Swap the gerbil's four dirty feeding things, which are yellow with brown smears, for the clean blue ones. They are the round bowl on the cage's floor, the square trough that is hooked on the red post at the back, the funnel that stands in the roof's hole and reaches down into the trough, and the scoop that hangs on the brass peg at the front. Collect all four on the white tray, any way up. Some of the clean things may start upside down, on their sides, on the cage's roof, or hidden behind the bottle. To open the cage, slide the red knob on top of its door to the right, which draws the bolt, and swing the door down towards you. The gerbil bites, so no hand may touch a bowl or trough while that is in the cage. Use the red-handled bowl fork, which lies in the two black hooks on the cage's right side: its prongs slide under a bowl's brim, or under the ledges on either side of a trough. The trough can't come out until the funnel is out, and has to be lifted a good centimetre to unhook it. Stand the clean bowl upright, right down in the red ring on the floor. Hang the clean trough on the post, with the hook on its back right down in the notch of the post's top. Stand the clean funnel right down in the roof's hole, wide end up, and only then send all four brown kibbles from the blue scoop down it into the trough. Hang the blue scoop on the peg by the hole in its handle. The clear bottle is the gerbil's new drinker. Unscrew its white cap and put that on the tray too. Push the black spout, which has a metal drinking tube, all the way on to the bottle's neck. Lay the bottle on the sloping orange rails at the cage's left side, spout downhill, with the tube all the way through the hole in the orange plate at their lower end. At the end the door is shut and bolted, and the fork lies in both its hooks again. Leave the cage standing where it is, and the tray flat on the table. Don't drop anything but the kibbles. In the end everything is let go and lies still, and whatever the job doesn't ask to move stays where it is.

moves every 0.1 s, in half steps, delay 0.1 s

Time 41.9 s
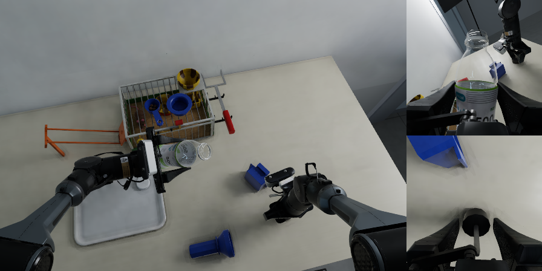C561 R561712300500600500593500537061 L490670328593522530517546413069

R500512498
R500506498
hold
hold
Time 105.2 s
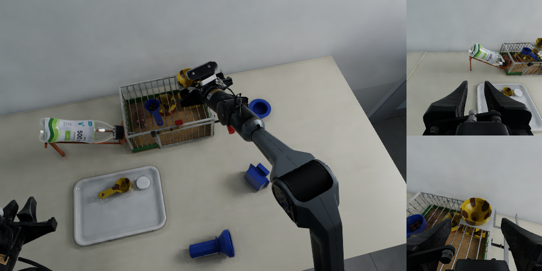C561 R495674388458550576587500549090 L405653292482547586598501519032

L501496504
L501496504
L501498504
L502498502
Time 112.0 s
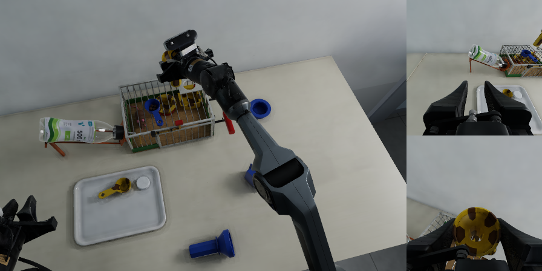C561 R478655394447548570581503559072 L405653292482545587598500520032

R423492445502474502490
R447496459500480500490
R449496458500482500490
R445496449502478498490
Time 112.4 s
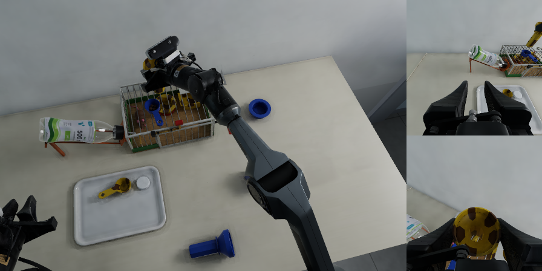C561 R466653386438546563572503569072 L405653292482545587598500520032

R436496441502476498490
R452500454500482498490
R449504449500480498490
R446506443501478496490
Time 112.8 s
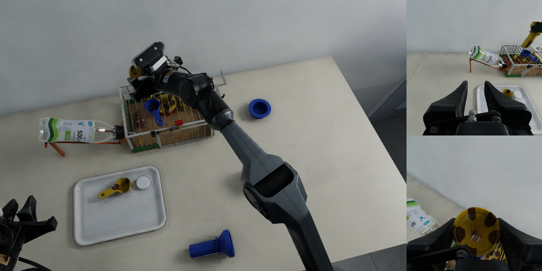C561 R457652379432545557565501576072 L405653292482545587598500520032

R443506436501476496490
R456508451499482496490
R455512447499480496490
R451514438499478496490
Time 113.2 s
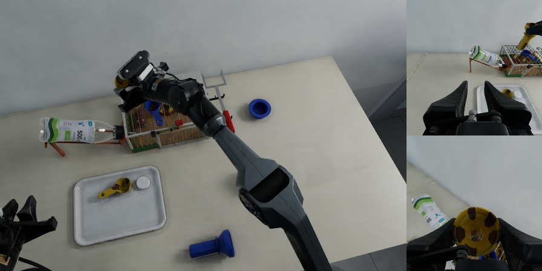C561 R448652370426545550555498583072 L405653292482545587598500520032

R444516430499476494490
R460514445499482496490
R458518443499482496490
R454522434499480496490
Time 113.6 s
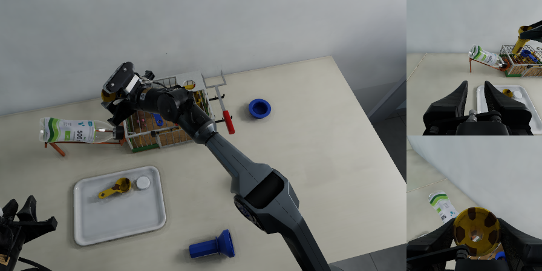C561 R442653362423546543547496588072 L405653292482545587598500520032

R450524429499478496490
R463518448498482498490
R463520446498482498490
R459526437497480495490
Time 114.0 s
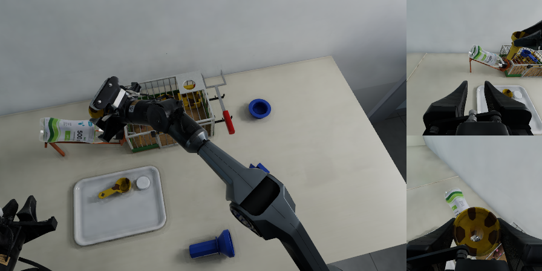C561 R434655352419547535537494593072 L405653292482545587598500520032

R456534433497480495490
R465530447497484495490
R464540442495482495490
R461548438495482495490
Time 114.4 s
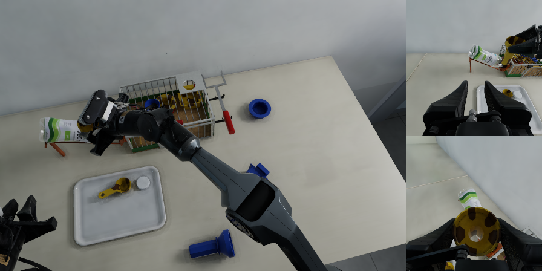C561 R428657343417548528528493596072 L405653292482545587598500520032

R460558433493480495490
R469554449493484495490
R469558449493486495490
R464562442493484497490
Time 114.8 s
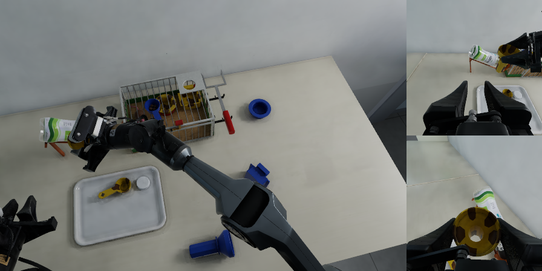C561 R423662333415549520519493598072 L405653292482545587598500520032

R463568440493484497490
R472558454493488497490
R475560461493490497490
R476558465494490497490
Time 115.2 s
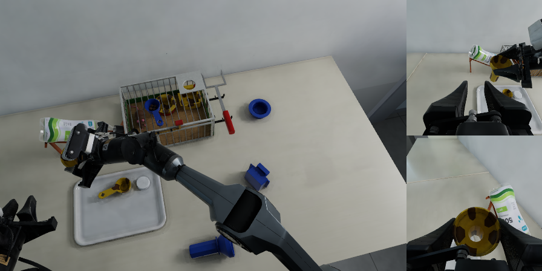C561 R418668325415551513512495599072 L405653292482545587598500520032

R479556470494492499490
R483554472492494498490
R484550475493494497490
R488542479494494497490
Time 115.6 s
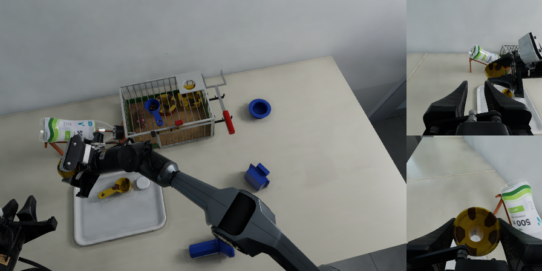C561 R414674320414551509508496600072 L405653292482545587598500520032

R491538484494496497490
R490532486
R490528486496496501490
R492530486
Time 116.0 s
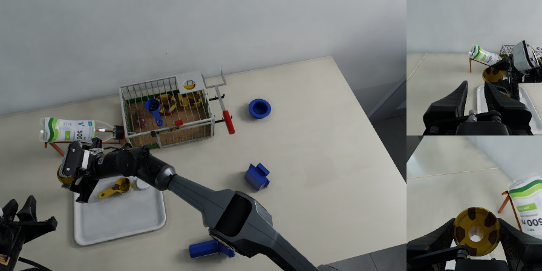C561 R413677318415552507506496600072 L405653292482545587598500520032

R492532486494496499490
R496532491494498497490
R498528491494498497490
R499520494
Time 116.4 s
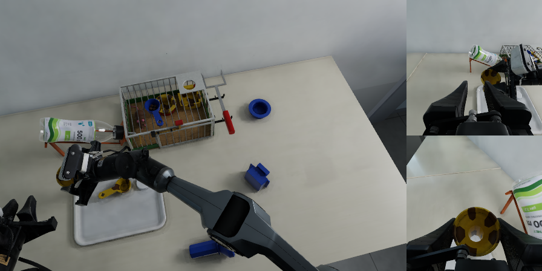C561 R412679317414551506505497600072 L405653292482545587598500520032

R499518496
R499516496
R499516496
R499514496
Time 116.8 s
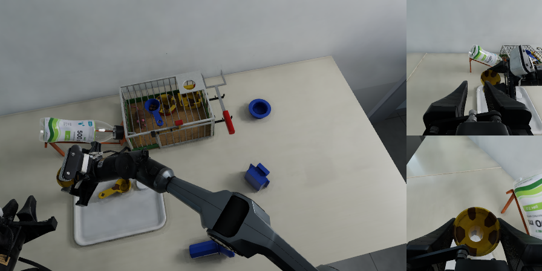C561 R412680317414551506505497600072 L405653292482545587598500520032

R499508496
R501504496
hold
hold
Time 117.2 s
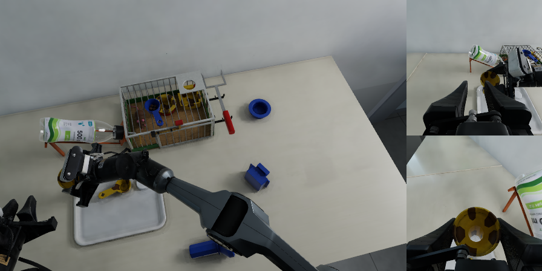C561 R412682316414552505505499600072 L405653292482545587598500520032

hold
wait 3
R500504500
R500508500
R500518500
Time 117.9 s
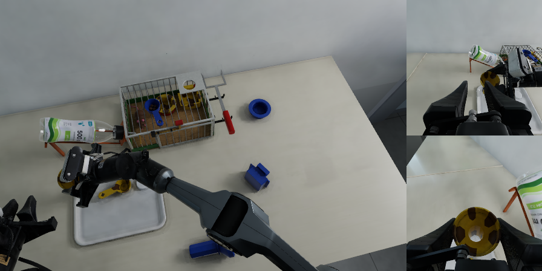C561 R412682316414552505504499600072 L405653292482545587598500520032

R500526502500500498490
R500524502
R499524504
R499522506500504498490
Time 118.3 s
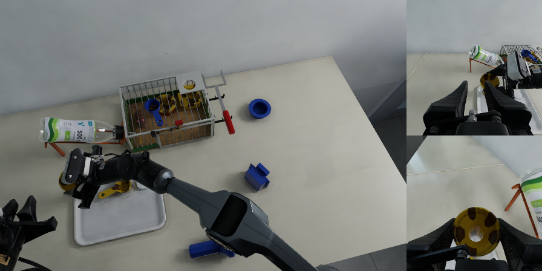C561 R412684315415552503503499600072 L405653292482545587598500520032

R497522506
R497522506
R499522504500502498490
R499520504
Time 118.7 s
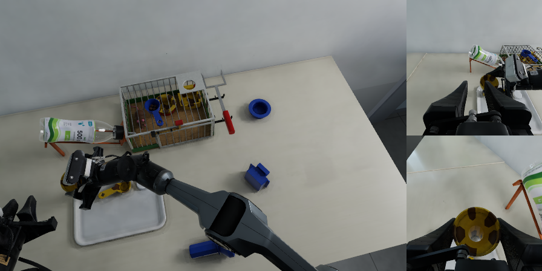C561 R412687316415553504504499600072 L405653292482545587598500520032

R499514504
R499510504
R499508504
R499508504
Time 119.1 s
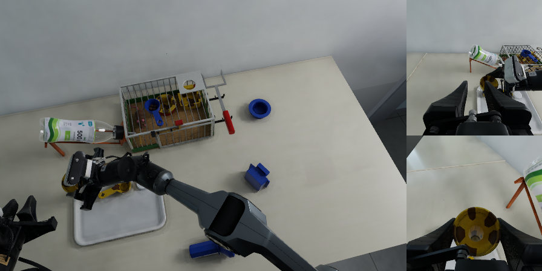C561 R412688316415553504504499600072 L405653292482545587598500520032

R499506504500502498522
R500506502500502498522
R498502500500500498515
hold
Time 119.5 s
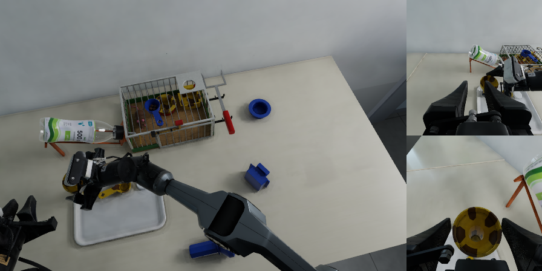C561 R412689316416554504505499600092 L405653292482545587598500520032

hold
hold
hold
hold
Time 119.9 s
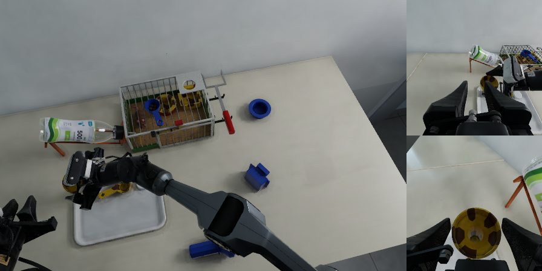C561 R412689316416554505505498600092 L405653292482545587598500520032

hold
hold
hold
hold
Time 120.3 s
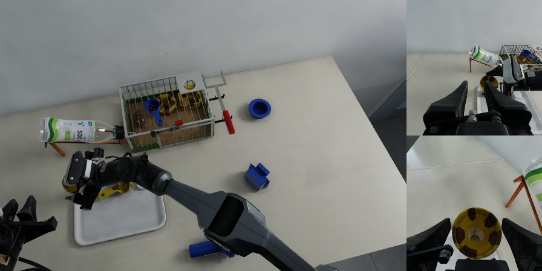C561 R412689316416554505504498600092 L405653292482545587598500520032

hold
R512494500
R522488500
R547474499
R565452502
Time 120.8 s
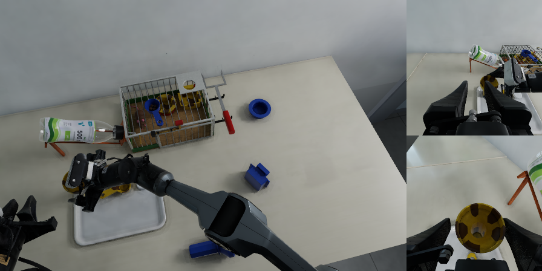C561 R414690314417556503503499600092 L405653292482545587598500520032

R559448511503504505500
R564452508502504502500
R572462497500500498500
R573470492
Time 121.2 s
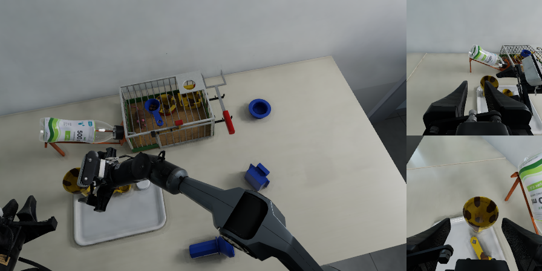C561 R424684313417556502503499600092 L405653292482545587598500520032

R576484484498496491500
R578498476496492487500
R583508471495490483500
R563508479496492487500
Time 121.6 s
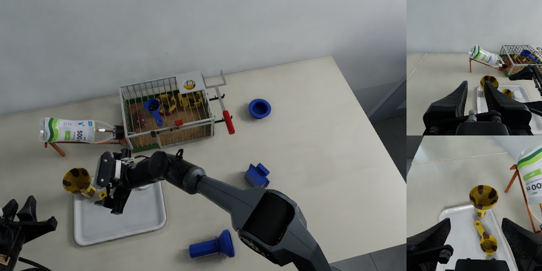C561 R436682310420560500500501600092 L405653292482545587598500520032

R566508484498494487500
R574510484499494485500
R587512482501492482500
R567508488501492486500
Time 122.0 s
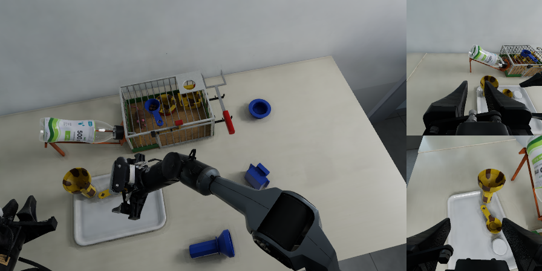C561 R447684306426567495496503600092 L405653292482545587598500520032

R569508489500492488500
R578510486500494488500
R590512485501492484500
R569508489500494488500
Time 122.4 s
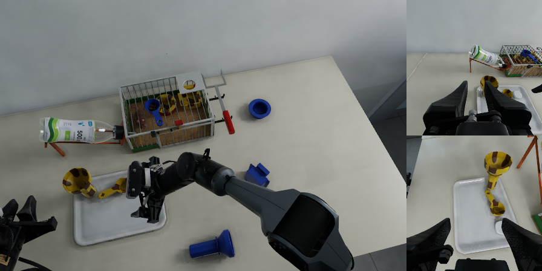C561 R458686304432572492493504600092 L405653292482545587598500520032

R570508487500494488500
R577510482500492488500
R590512478499492485500
R568510485500494490500
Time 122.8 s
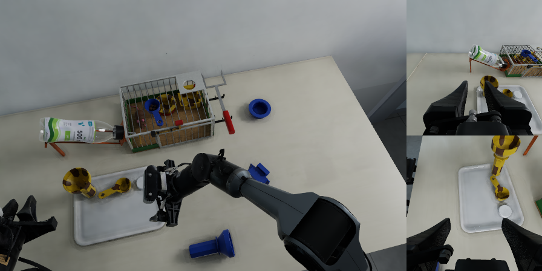C561 R469687301437577489489505599092 L405653292482545587598500520032

R568510483498494489500
R576510478498492489500
R587512472496492487500
R568510476498494491500
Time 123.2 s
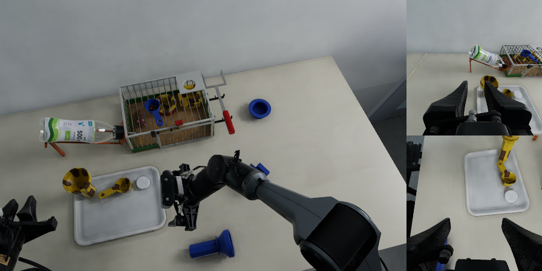C561 R481689298443581486487507599092 L405653292482545587598500520032

R568512474496494491500
R575512472496494491500
R586514466494494489500
R566510472496494491500
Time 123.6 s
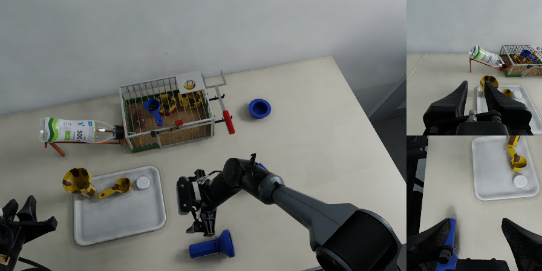C561 R492690294448583483484510598092 L405653292482545587598500520032

R565512470494496491500
R572514467492496490500
R583516461492496490500
R565512468493496493500
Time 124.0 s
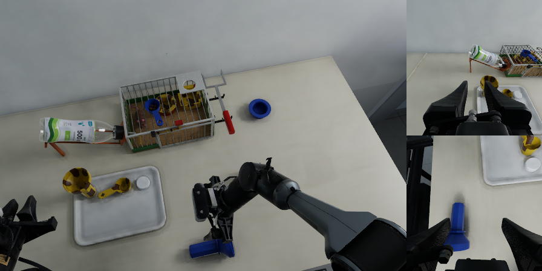C561 R503692290452585479484515598092 L405653292482545587598500520032

R559512469493498493500
R554512472493500495500
R554514472493502495500
R548512474493500495500
